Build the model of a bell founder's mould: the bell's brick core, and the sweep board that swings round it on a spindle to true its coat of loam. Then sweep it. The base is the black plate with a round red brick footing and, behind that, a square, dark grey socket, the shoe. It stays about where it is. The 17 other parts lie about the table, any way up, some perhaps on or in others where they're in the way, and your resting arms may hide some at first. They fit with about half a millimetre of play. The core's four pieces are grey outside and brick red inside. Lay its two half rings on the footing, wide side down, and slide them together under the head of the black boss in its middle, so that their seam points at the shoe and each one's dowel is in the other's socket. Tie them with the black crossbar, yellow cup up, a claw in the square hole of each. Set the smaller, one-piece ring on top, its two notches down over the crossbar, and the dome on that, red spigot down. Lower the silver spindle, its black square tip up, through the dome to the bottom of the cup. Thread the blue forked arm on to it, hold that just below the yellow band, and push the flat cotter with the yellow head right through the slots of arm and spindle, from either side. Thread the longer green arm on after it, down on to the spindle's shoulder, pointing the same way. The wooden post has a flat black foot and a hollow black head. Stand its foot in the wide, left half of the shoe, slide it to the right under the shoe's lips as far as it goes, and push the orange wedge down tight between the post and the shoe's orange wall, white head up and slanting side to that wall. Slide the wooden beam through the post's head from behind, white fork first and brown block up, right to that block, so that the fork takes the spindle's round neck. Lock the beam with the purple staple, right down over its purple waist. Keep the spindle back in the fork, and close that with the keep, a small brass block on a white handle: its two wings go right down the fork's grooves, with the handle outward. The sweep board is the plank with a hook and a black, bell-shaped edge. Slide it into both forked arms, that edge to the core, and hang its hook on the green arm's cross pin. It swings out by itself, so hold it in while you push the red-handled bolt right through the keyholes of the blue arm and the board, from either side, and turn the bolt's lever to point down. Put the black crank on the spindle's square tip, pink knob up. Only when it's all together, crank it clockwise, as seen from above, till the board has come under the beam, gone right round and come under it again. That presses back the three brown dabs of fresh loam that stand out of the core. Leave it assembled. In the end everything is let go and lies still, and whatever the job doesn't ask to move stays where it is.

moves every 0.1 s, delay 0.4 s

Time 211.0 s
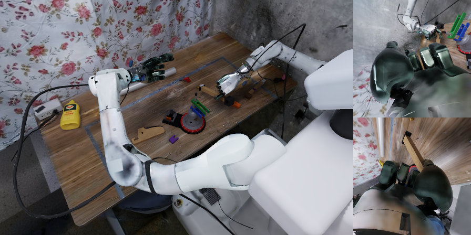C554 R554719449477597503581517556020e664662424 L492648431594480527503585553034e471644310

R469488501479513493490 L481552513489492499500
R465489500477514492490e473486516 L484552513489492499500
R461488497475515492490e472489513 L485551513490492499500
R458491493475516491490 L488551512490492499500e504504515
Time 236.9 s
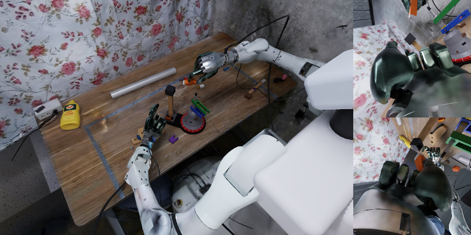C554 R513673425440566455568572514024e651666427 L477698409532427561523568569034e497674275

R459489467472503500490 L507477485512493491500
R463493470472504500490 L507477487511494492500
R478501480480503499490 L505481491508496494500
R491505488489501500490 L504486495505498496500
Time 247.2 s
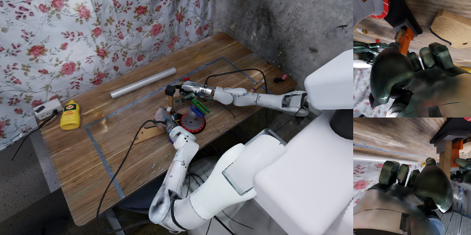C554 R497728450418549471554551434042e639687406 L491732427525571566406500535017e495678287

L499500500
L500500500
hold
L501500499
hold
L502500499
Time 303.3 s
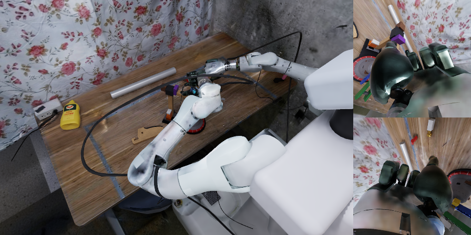C554 R537716472459589519591542500063e668668417 L509685426421551533538499592038e479661311

R507531498526495494500e502506492
R507532501526495494500
R508536502525495493500
R506534505521497494500
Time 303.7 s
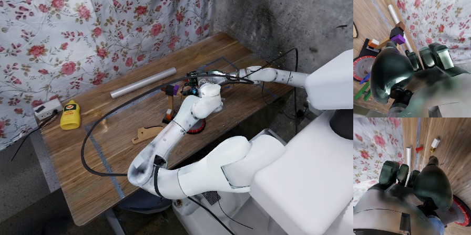C554 R541727475465575555594527523063e671670413 L509685426421551533538498592038e479661311

R504531506518498495500
R502520508511499497500
R502514507505500499500
R500505506
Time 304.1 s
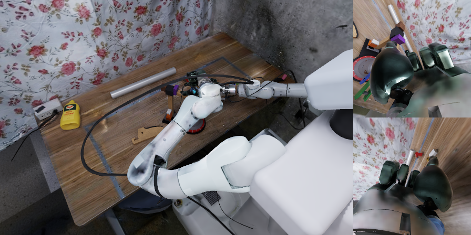C554 R543737476466557575593510535063e670673410 L509685426421551533538499592038e479661311

R499503503
R499501501
hold
hold
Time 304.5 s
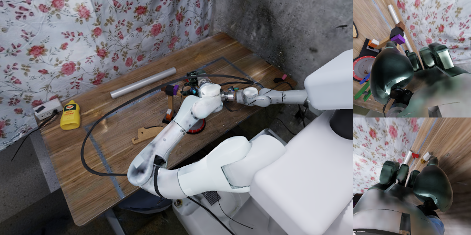C554 R543743479467549581593504536063e666677408 L509685426421551533538499592038e479661311

hold
R495499509
R492497519
R491501526501500499500
R492508526
R494511520
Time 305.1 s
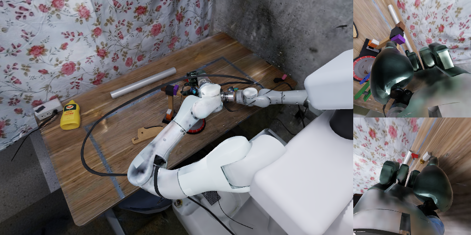C554 R542743480466549580593504537063e664678409 L509685426421551533538499592038e479661311

R496510516
R497507511
R498505508
R500503504
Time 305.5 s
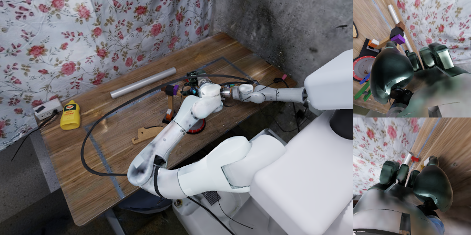C554 R539745489466549581593503537063e659679411 L509685426421551533538499592038e479661311

R500501502
R500500500500500500460
R499499500500500500460
R499499500500500500460
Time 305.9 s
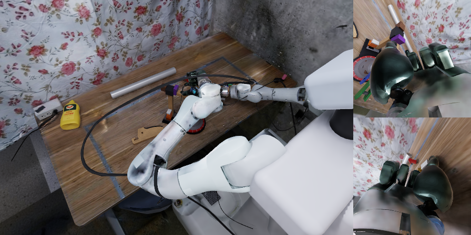C554 R538747492467549581593503536063e655680412 L509685426421551533538499592038e479661311

R499499500500500500460
R500499500500500500460
R500496500
R500492500
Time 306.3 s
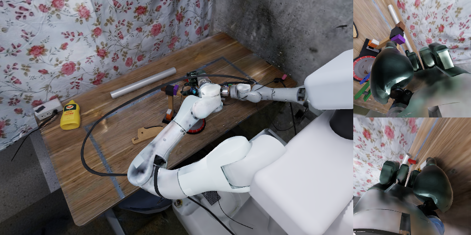C554 R538747492467549581593503536045e655680412 L509685426421551533538499592038e479661311

R501483501
R501475501
R500471501
R499471500
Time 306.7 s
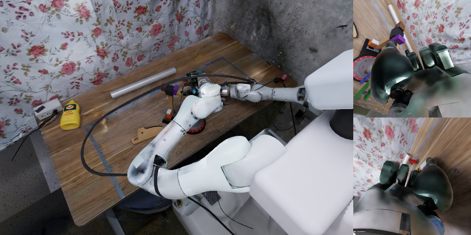C554 R537746492467549581593503537045e656679413 L509685426421551533538499592038e479661311

R500483500
R500493500
hold
hold
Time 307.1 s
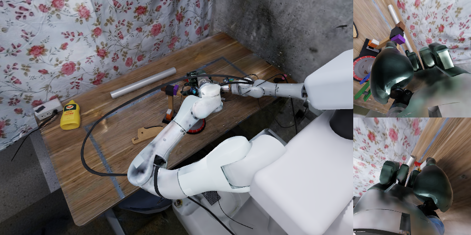C554 R538735492467549581593503537045e660676414 L509685426421551533538499592038e479661311

hold
hold
hold
hold
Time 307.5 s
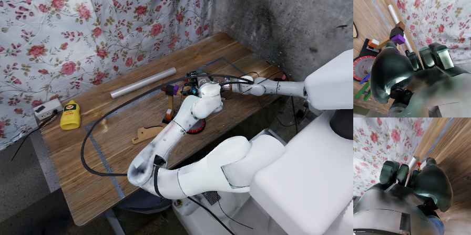C554 R538735492467549581593503537045e661675415 L509685426421551533538499592038e479661311

Re500501499
R500500500499501501490e500501499
R499499499497501503490e500501499
R498498498496502504490e500501499
R499499497495503504490e500502498
R499499497493503505490e500502497
R498498497491503506490e500502497
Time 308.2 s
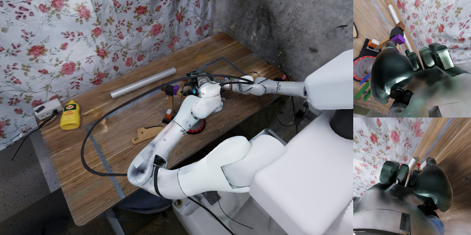C554 R538734492467550580593505535045e661675414 L509685426421551533538499592038e479661311

R499496498491505507490e501502497
R498496497490505507490e501502497
R498497496488505508490e501503496
R499496497487506509490e501503496
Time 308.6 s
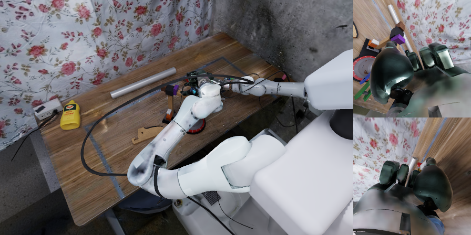C554 R538734491467556576594516529045e661676414 L509685426421551533538499592038e479661311

R500497496486507510490e502503495
R499497495485507510490e502503495
R499497495485507510490e502503495
R499496495484508511490e502503494
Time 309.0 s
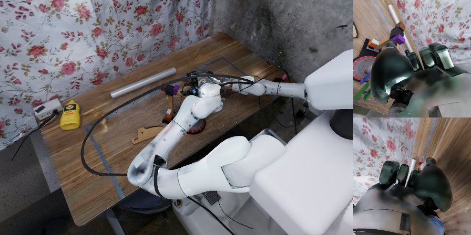C554 R538733490466564569594529519045e662677412 L509685426421551533538499592038e479661311

R500497494482508511490e502504493
R500497494481508512490e502504493
R500496494481508512490e503503494
R500497493480508512490e503503494
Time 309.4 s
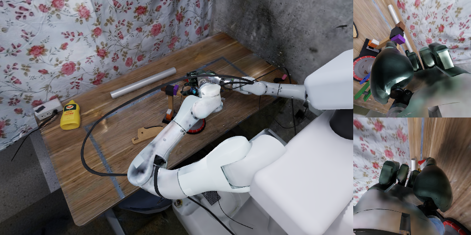C554 R538732488463573557589545500045e663678411 L509685426421551533538499592038e479661311

R499497491479508512490e503503493
R500497491478508513490e503504492
R499496489478508513490e503504492
R500496489478508513490e504503492
